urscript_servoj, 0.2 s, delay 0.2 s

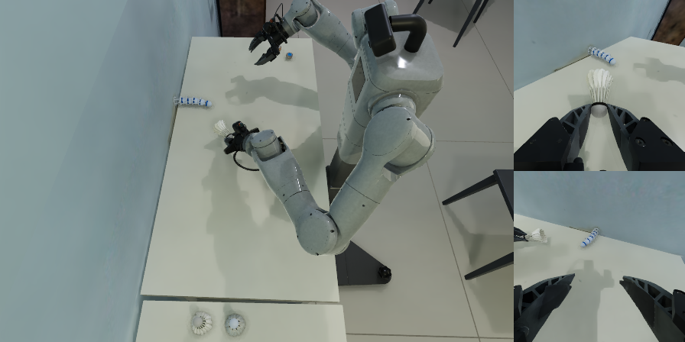R joints -111 -66 137 -114 -2 38 69, 361 -408 132, 75 30 -59, 38 -93 2, 79. L joints 51 -50 -17 -109 -60 29 21, 435 -49 57, 56 -58 -59, -72 -69 0, 24. Camera 300 618 982, 3 -49 -87, -100 -5 0
servoj([-1.9292, -1.1593, 2.3984, -1.9977, -0.0370, 0.6627, 1.2118]) # right
rq_move(0) # right
servoj([0.8836, -0.8644, -0.2962, -1.8995, -1.0441, 0.5063, 0.3641]) # left
rq_move(177) # left

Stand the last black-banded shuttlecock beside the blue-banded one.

servoj([0.8780, -0.8509, -0.3042, -1.9107, -1.0488, 0.5151, 0.3621]) # left
rq_move(183) # left
